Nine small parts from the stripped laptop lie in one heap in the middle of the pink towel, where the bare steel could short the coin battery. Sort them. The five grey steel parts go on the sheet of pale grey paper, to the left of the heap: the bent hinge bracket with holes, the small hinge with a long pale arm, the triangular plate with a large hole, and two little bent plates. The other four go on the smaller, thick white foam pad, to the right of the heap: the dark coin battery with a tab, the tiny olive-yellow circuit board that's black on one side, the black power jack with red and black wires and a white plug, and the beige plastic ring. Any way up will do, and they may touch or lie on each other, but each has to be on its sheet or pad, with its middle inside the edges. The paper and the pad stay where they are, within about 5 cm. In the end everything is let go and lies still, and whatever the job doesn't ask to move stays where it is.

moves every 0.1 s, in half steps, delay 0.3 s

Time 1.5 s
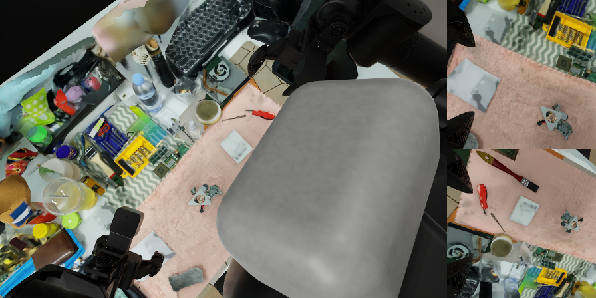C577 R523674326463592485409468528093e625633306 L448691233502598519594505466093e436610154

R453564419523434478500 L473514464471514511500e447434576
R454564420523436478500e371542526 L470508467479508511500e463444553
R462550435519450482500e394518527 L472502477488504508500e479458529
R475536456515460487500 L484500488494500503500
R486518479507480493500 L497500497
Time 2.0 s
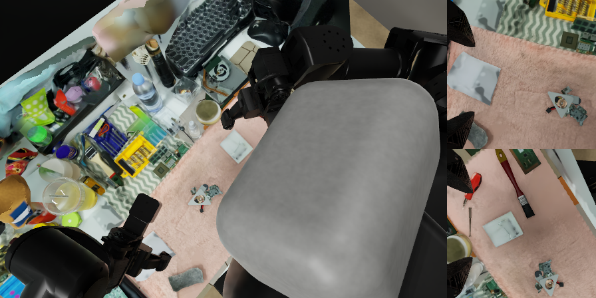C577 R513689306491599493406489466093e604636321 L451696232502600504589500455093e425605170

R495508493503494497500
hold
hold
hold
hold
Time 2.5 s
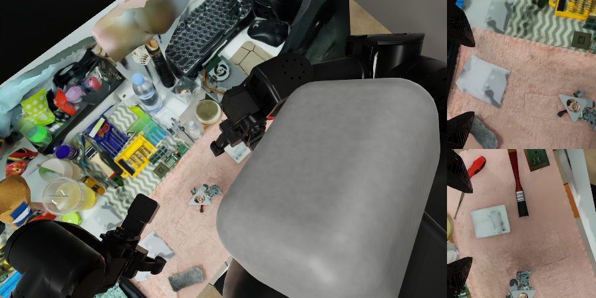C577 R509696299500600500416500446093e589639324 L449696230500600500589500454093e423601173

L513506509500488500492
L528514520500476500492
L548526539500456500477
L566536547499442499480
L577544546496434499469
L581544545496436499478
L583542543497438497470
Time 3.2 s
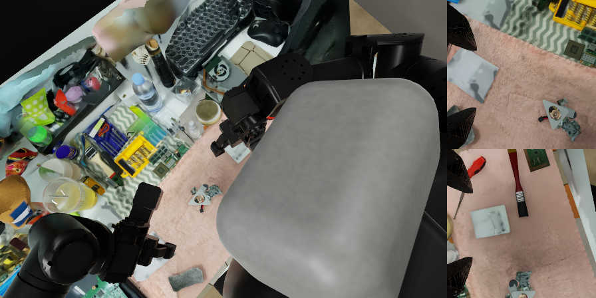C577 R509696299500600501416500446093e589639324 L456698237500600502597501476079e423606179

L585540543497438497479
L569532531497454497479
L555522520498468496487
L524512509499484499492
L510504501e499500507
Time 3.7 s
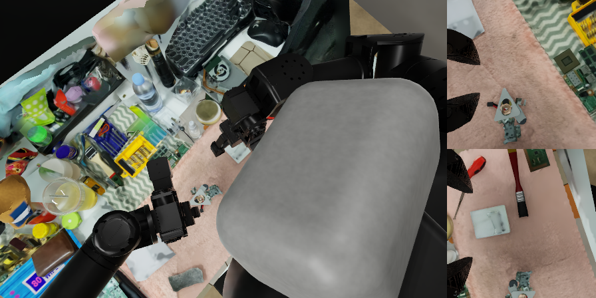C577 R509696299500600501416500446093e589639324 L473708250499600501595501532040e426619187

Le496492504
hold
hold
hold
L504500504501514499500
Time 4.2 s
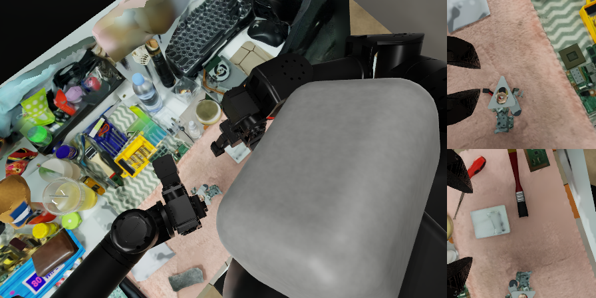C577 R509696299500600501416500446093e589639324 L478710252499600499591501542030e428623190

L508500510501528499500
L508500518501548501500
L508500524501564501500
L508500527501572501504
L507500528500572503500
L508500527500570503506e507484590
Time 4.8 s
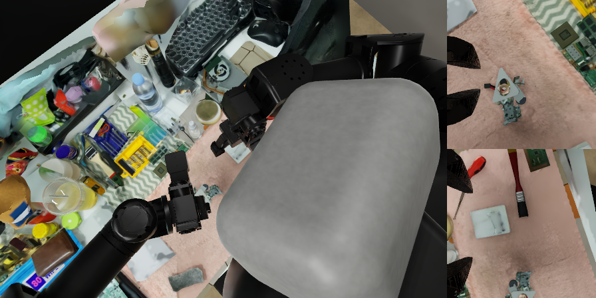C577 R509696299500600501416500446093e589639324 L481710253501600500599499517030e428622197

L510500528501570501500
L507500525501572501505
L508498527500572503500
L511496529501570501500
L514496532503570500500e517478559
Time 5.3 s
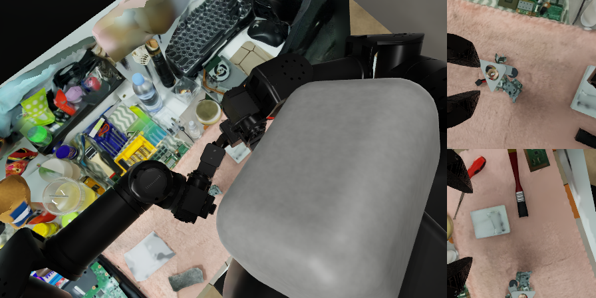C577 R509696299500600501416500446093e589639324 L484710259501600500589499454035e429619217

L518496522501554499500e501452552
L508494515501546501500e495432553
L499496504500526503500
L494500497500508503500
hold
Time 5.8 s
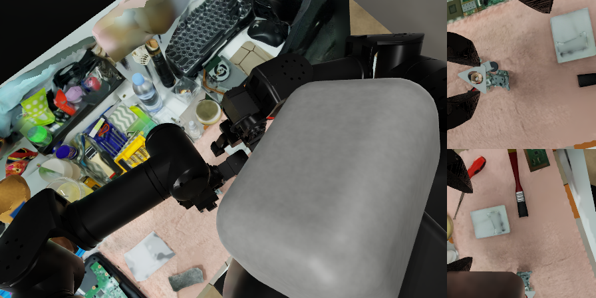C577 R509696299500600501416500446093e589639324 L487710265501600500552500415037e433616230

hold
hold
hold
L513508507
L526518513499502501500
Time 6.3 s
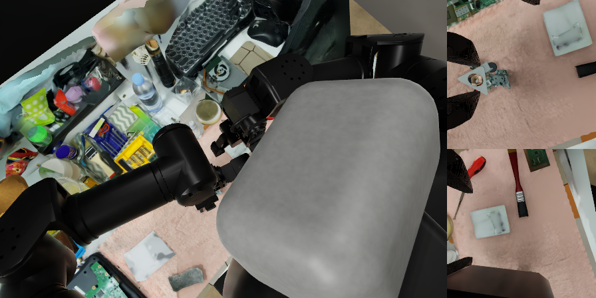C577 R509696299500600501416500446093e589639324 L487710265500600500546500411037e433611234

Re497478524 L533522517e529500543
Re496470531 L533522520e527492544
R502498504 L513530512
L502538504
Re495472526 L497534497
Re493464534 L500526494e505488513
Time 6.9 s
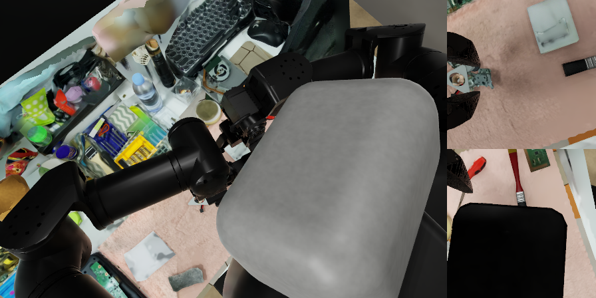C577 R509696299500600501416501446093e588636327 L493714269500600500545500411037e438612240

R502500504 L501514499e504480517
L493506502
L494502503501502501462
Re497480519 L497500500500500500462
Re496482516 L497500500500500500468
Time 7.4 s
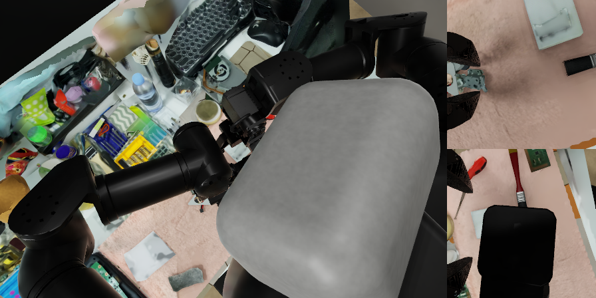C577 R509696299500600501416500446093e587633330 L494720268500600500545500411037e439612243

L497500500500500500468
L499500501500500500468
L499486501
L499470501
L490444496
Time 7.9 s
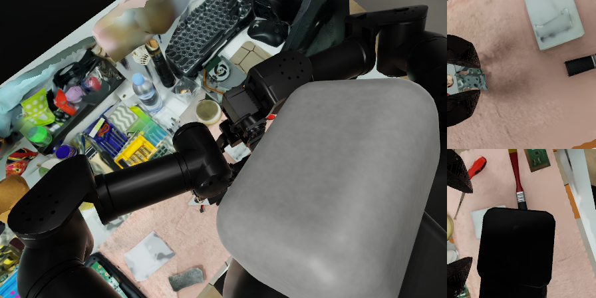C577 R509696299500600501416500446093e587631332 L493721268500600500545500410033e439611243

Re494476519 L481426491503498500490
Re493470523 L448448466503492500490e450446457
R502498504 L417480443503486500490e434448424
R482510481500510500489 L394500417497484503490
R463520461499520499489 L399504415499484501490
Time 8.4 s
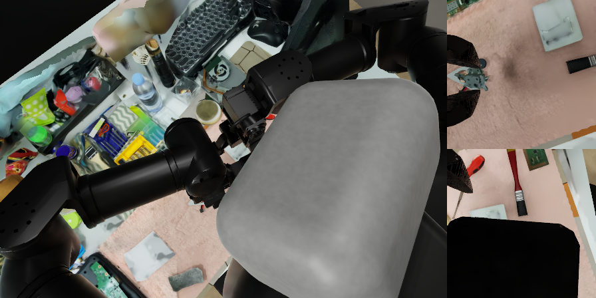C577 R509696299500600500416500446093e586630333 L490710266501600500546500411033e435606239

R437534426497532500470e419542470 L403504417500484500490
R424546411497540500475e399550454 L404502412499484499490
R418550400499540499463 L404502412497482500490
R419550404501540499474 L403504414499482501490
R434542421501532499472 L423504430499486501490e500480378
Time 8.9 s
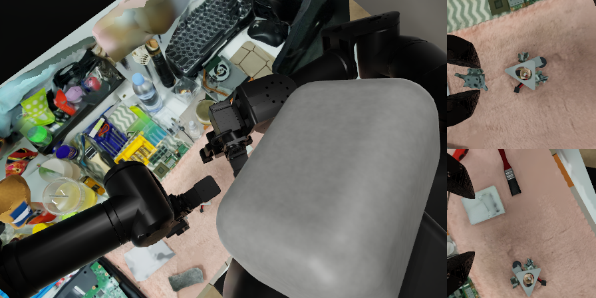C577 R499700290499600500407499463073e576635329 L466709248500600501557501418033e421596213

R451534441501524499483e426506457 L445502442499490499490e507488403
R475520477503512500490e456492489 L476500470499494499490
R490508499 L492500485
R498504511
R498504511
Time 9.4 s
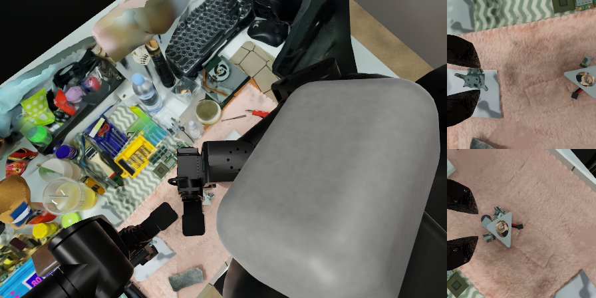C577 R482709270501600498400501492033e555646312 L447710232500600500566500425033e418589186

R498504511
R498504511
R500502508
hold
hold
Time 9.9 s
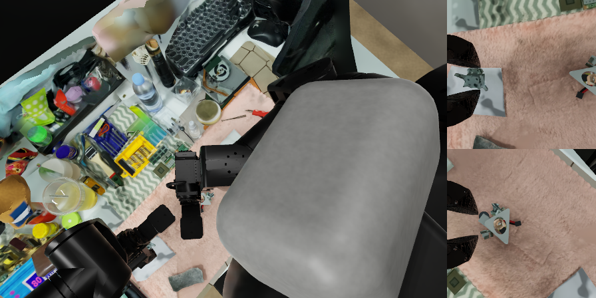C577 R481710269500600499400500492031e553645312 L447710231500600500566500425033e418589185

hold
hold
R502508483500498500495 L501526501
R503516467500496500495 L501550501
R505522456499494499500 L503552497
R507522457499494499500e477496493 L501540496
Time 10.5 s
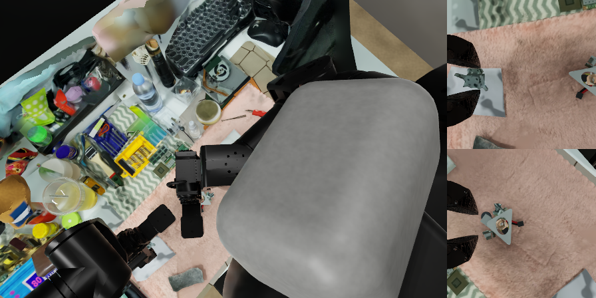C577 R482710270500600500400500492031e553644312 L447711231500600500566500425033e418589185

R505522474e479490502 L500522500
R500520494 L500508500
R499520504 Le501504490
R500520500 Le501504490
R503514497
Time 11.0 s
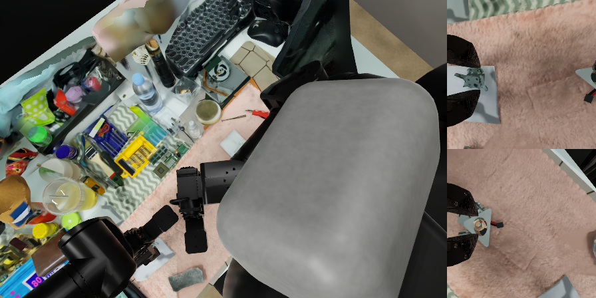C577 R482715262500600499401500488027e550644310 L447720231500600499566500425033e418594189

R503508497e489490509
R503504497500500500473e488488510 L501500499501500499514
R501502501501498499473 L500500500501500499508
R500502500500498500481 L499500499500500500506
R501502501500500500482
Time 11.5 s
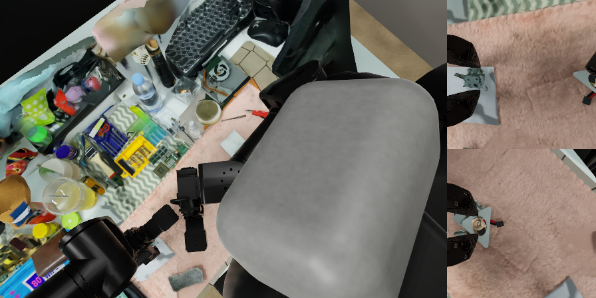C577 R482718262500600499401500489023e549644310 L447720231500600500566500425033e418594188

R503502500500502500482
hold
hold
hold
hold
